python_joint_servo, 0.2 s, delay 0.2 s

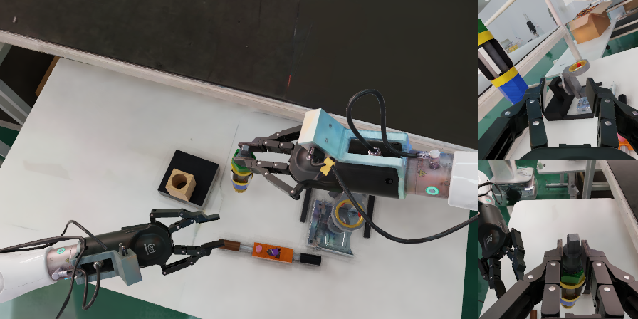R joints 106 -48 -82 64 -34 -65 13, 449 41 367, 9 90 -42, 99 -10 0, 20. L joints -56 36 105 -52 -31 83 102, 344 70 230, 40 -92 0, -80 -35 -49, 46. Camera 232 5 931, 34 7 -94, 20 -98 0
right.servo_j([1.849, -0.843, -1.435, 1.116, -0.598, -1.138, 0.221])
right.gripper.move(0.020)
left.servo_j([-0.973, 0.635, 1.833, -0.914, -0.538, 1.454, 1.782])
left.gripper.move(0.046)

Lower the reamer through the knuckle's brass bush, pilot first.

right.servo_j([1.846, -0.678, -1.411, 1.151, -0.568, -1.190, 0.205])
right.gripper.move(0.000)
left.gripper.move(0.045)
